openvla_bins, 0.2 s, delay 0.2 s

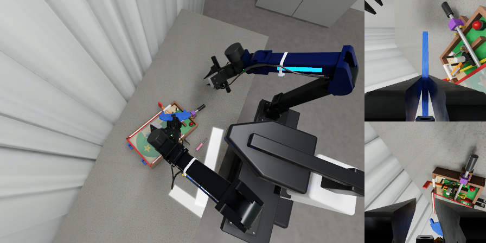R 117 -189 818, -72 20 66, 48 84 27, 29. L -26 -8 784, 11 -65 76, -7 75 65, 8. Camera 962, 0 -28 -96

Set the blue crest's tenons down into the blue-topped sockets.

139 121 134 125 129 154 90 112 138 127 112 146 78 0
